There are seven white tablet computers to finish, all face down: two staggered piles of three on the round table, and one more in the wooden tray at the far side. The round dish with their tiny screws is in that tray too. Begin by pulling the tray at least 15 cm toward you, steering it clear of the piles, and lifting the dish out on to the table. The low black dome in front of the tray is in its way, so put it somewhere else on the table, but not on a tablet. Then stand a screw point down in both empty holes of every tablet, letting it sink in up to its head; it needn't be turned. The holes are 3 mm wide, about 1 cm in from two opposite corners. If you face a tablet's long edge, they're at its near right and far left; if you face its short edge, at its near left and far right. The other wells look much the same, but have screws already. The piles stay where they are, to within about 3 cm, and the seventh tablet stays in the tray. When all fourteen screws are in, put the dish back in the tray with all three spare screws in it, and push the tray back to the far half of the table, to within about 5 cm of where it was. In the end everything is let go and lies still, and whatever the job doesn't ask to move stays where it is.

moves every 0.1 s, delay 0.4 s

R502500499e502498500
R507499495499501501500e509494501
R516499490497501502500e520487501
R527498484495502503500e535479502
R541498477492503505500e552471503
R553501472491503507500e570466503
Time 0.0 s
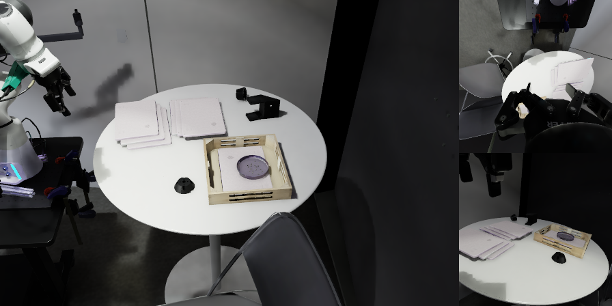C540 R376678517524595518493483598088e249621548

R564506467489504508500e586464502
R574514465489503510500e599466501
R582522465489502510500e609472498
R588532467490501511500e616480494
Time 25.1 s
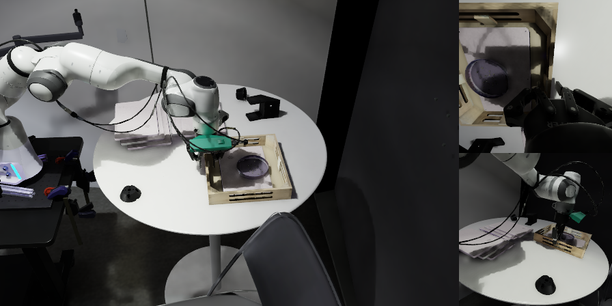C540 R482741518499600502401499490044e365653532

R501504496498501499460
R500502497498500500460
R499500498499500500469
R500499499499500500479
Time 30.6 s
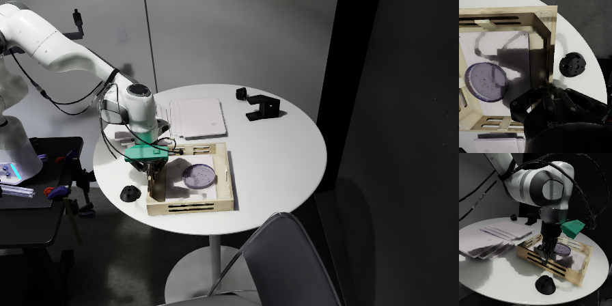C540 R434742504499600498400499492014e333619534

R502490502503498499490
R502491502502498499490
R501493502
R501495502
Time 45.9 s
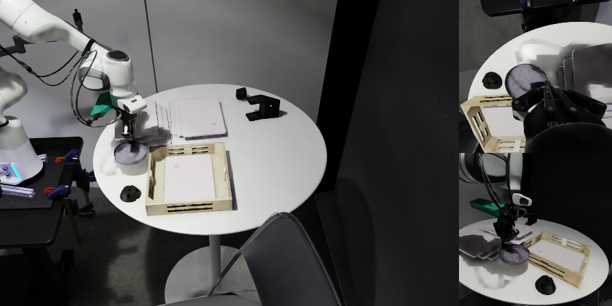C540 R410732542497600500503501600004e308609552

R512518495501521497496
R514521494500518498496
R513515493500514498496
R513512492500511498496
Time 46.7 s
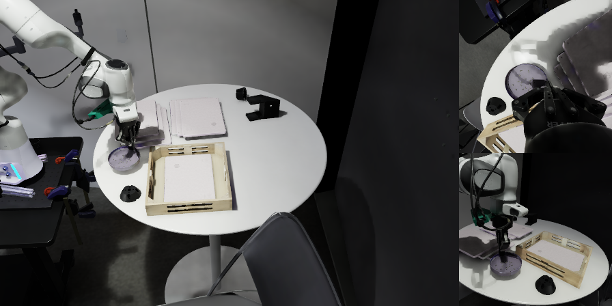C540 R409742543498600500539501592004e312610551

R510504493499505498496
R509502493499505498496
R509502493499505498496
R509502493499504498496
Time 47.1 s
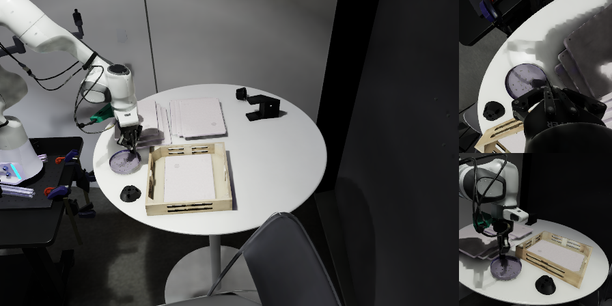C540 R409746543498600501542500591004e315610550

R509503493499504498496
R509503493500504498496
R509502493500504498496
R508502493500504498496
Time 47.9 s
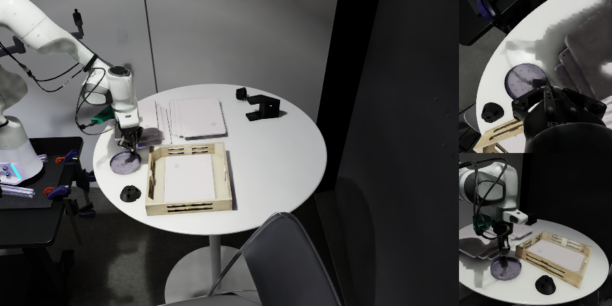C540 R410747543499600500543501590004e317611549

R508501492500504499496
R508501492500504499496
R508501492500504499496
R508501492500504499520
R508501492500504499520
R508501493500504499519
R508499495500503499509
R507497499
R504496502
R502497503
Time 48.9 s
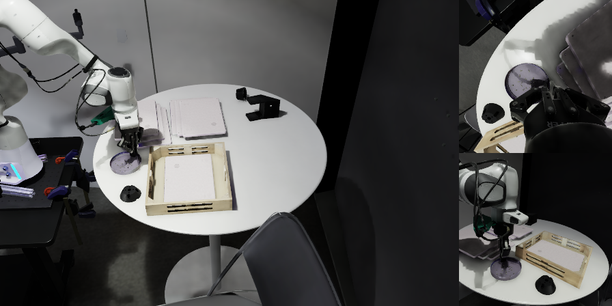C540 R410748542499600500544501590019e317611548

R500497502
R498498501
R498498500
R498499499
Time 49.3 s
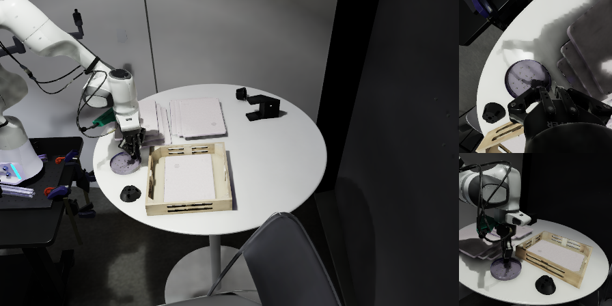C540 R412748541500600500546500589023e319611547

R498496499
R498494499
R498489499
R497484499
R496478499
R495474500
R495471501500500501484
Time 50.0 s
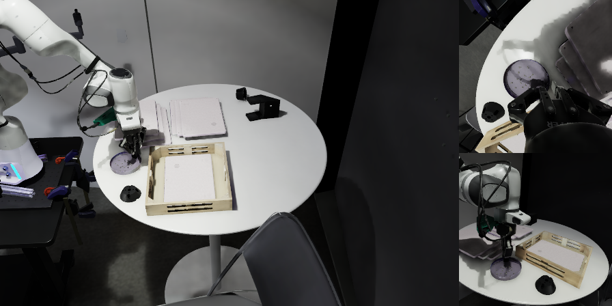C540 R413748542500600500546500589023e318611548

R495470502501500501484
R494470503502499501487
R494471504
R494476505
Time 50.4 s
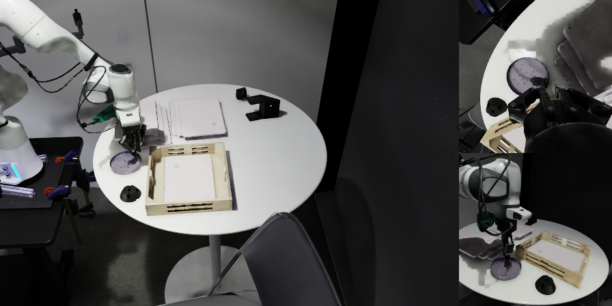C540 R413744541501600498546501589022e316611549

R495481505502498501500
R495488505502498501500
R495493505503498501500
R495495505503498501500
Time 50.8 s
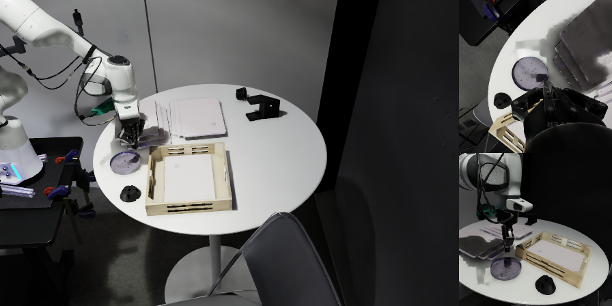C540 R413736540501600498547502588007e312609551

R495496505503498501500
R495496505503498501500
R495496505503498501500
R496496504
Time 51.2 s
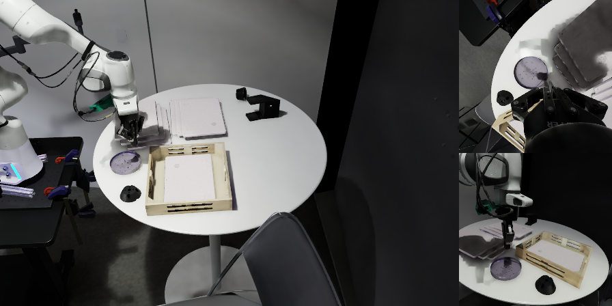C540 R413733540501600497547502588007e309609552

R497497502
R498498501
hold
hold
hold
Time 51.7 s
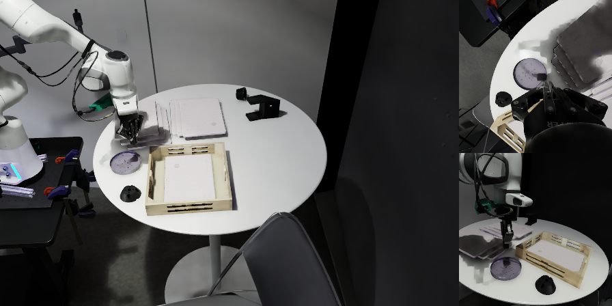C540 R412733542500600499546500589007e309609553

hold
hold
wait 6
R501502494
R501504488
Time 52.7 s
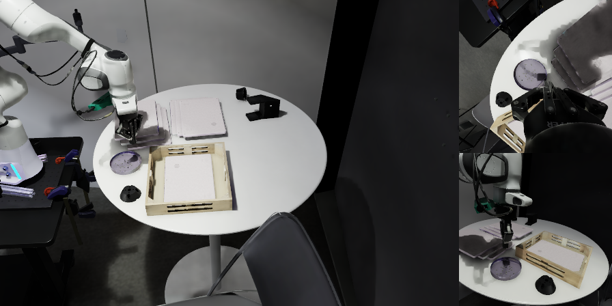C540 R411732542500600500546500589007e308609553

R501507479
R502509473
R503511472
R504511475
R505512478
R506511481
R506511483
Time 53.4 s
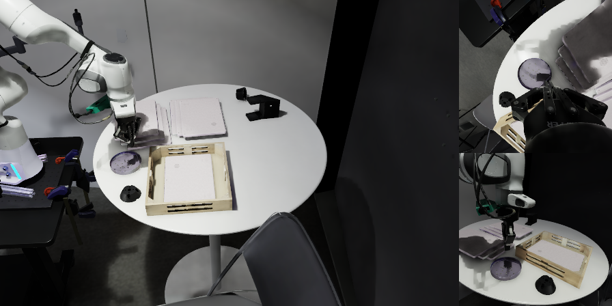C540 R410733537499600500546500589007e308609552

R506510484
R506509484
R506510487
R506511489
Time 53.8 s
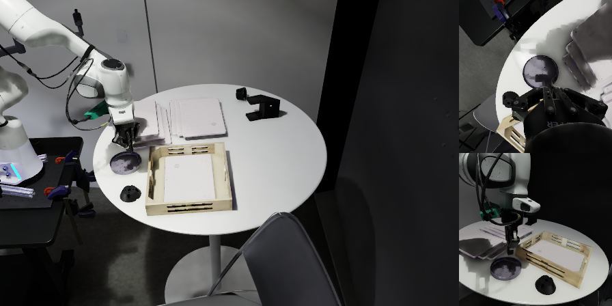C540 R410735532499600501547499588007e310609550

R506511491
R506510492
R505508492
R505506492
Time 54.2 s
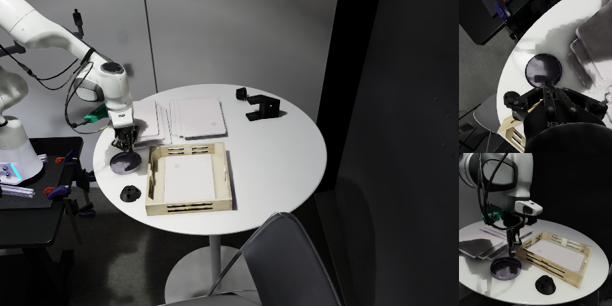C540 R410736530499600501547499588007e311609549

R505505492
R505505492
R505505492
R504505494
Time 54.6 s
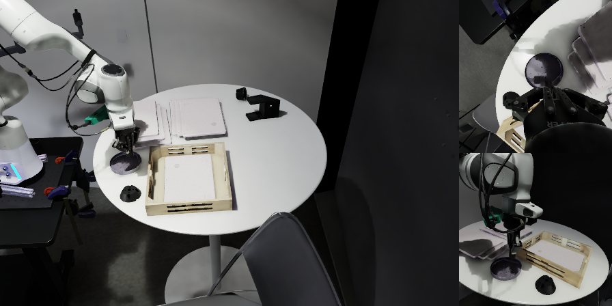C540 R410738530499600501547499588007e312610549

R503503497
R503502500
R502500501
R502498501
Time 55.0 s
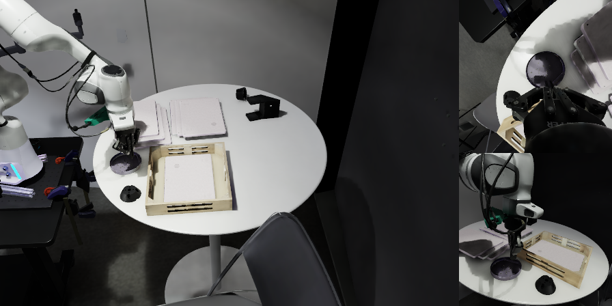C540 R411738528500600500546500589007e312610548

R502498501
R501498500
hold
hold
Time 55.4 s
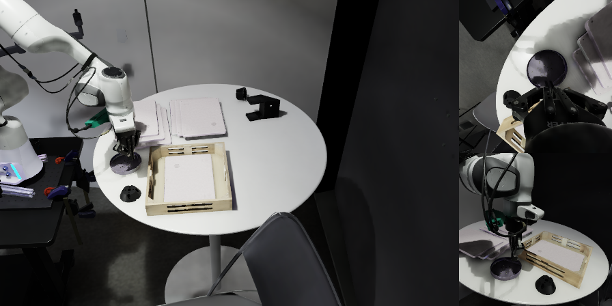C540 R411740527500600500545500589007e313610548

hold
hold
hold
R499508500500504500500
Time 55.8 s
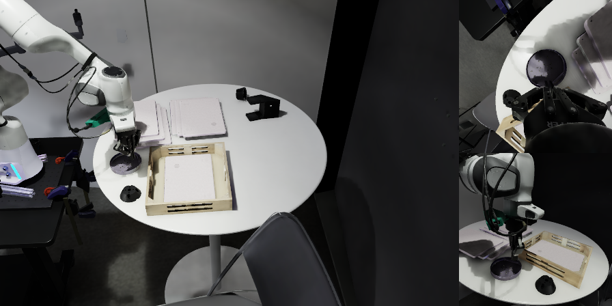C540 R412739527500600500545500589007e314610548

R500514500500507500500
R500519499500508500500
R500520499500507500500
R500519499500505500500
R499516500
R500514500
R500511500
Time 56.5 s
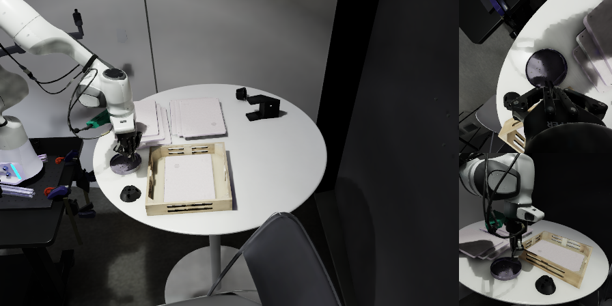C540 R412742527500600500550500586007e315610547

R499508500
R499506500
R499504499
R499503499
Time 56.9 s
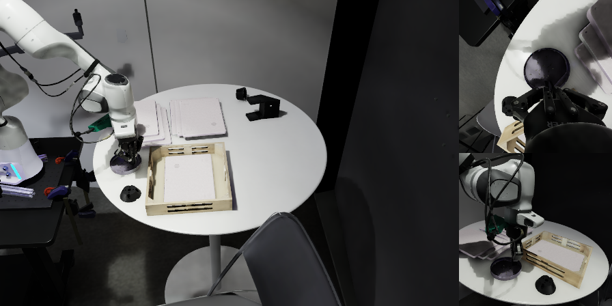C540 R412746527499600500553500585007e318611545

R499503499
R499503499
R498503500
R498503500
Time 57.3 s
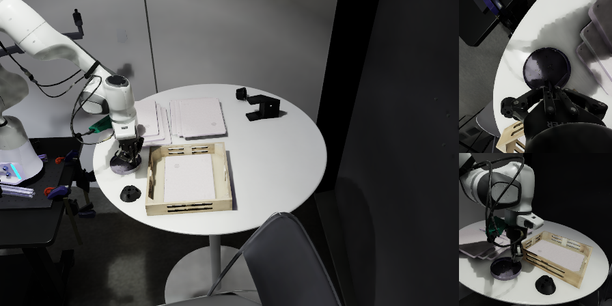C540 R412747527499600500553500585007e319612544

R498502500
hold
hold
R500500499
hold
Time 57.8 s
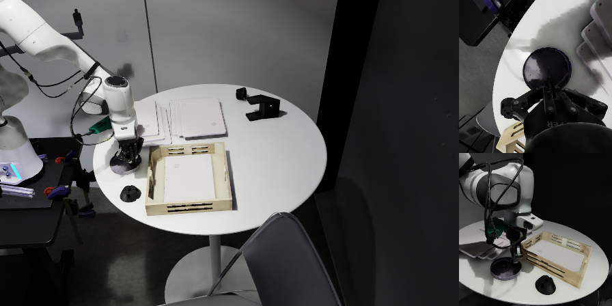C540 R412748527500600500553500585007e319612544

R500501500
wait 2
R500501501
R500502501
R500502501
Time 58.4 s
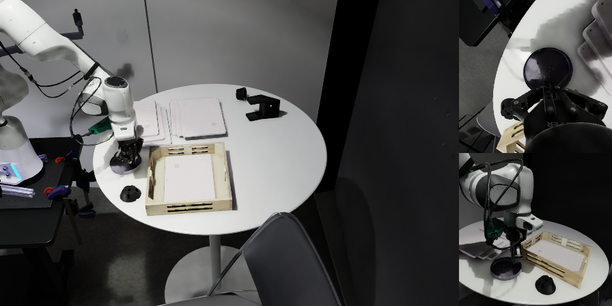C540 R412748527500600500554500584007e319612544

R500502501
hold
R501501501
R501501500
hold
R501501500
hold
R500501501
R500501501
R500502501
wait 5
